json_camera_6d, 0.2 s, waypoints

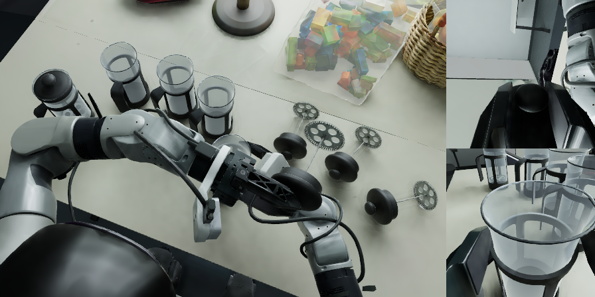R 14 22 612, -78 -51 37, 62 -72 31, 69. L 82 78 427, 88 47 -4, -19 43 88, 26. Camera 686, 0 -39 -92
{"right": {"position": [0.014, 0.022, 0.612], "rotation": [-0.107, -0.474, -0.874, 0.622, -0.718, 0.313], "gripper": 0.069}, "left": {"position": [0.082, 0.078, 0.427], "rotation": [-0.432, 0.769, -0.471, -0.190, 0.433, 0.881], "gripper": 0.026}}

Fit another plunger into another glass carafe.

{"right": {"position": [0.015, 0.022, 0.612], "rotation": [-0.107, -0.474, -0.874, 0.621, -0.719, 0.314], "gripper": 0.054}, "left": {"position": [0.086, 0.044, 0.414], "rotation": [-0.287, 0.653, -0.701, -0.144, 0.694, 0.705], "gripper": 0.000}}
